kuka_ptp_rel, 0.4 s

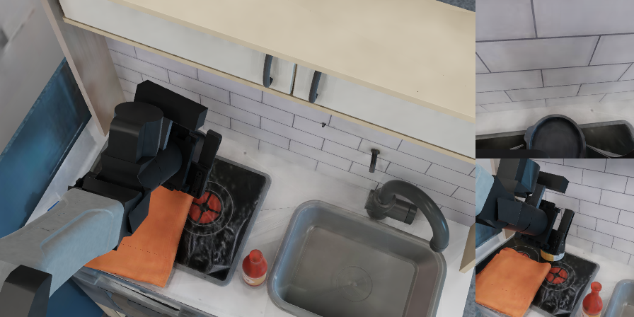R joints 5 103 53 12 9 6, 449 19 36, 79 -9 -60, -11 -99 1, 73. Camera 116 -203 845, 40 17 -90, 38 -92 0

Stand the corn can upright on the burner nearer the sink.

PTP_REL {A1 -0.09, A2 0.86, A3 -0.16, A4 1.32, A5 -0.37, A6 -0.32}
GRIP(73.9)
